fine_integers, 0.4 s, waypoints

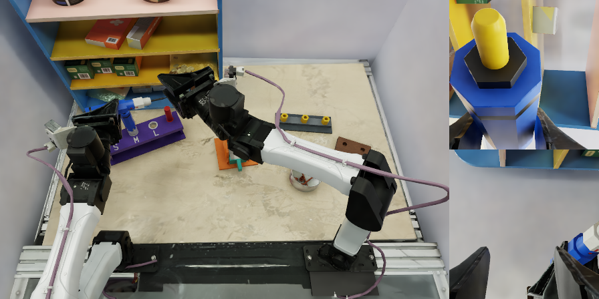R 329 151 375, 80 60 -3, 1 -7 -100, 45. L 320 303 291, 96 21 -16, 18 -7 98, 34. Camera -165 22 949, 49 0 -87, -1 -100 0
32894,15138,37451,-15025,6987,-7668,4518,31954,30258,29079,12971,14530,13414,3408

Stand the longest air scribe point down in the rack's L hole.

33876,9722,35517,-15857,5628,-7041,4486,32149,28697,29577,15036,13025,15419,0
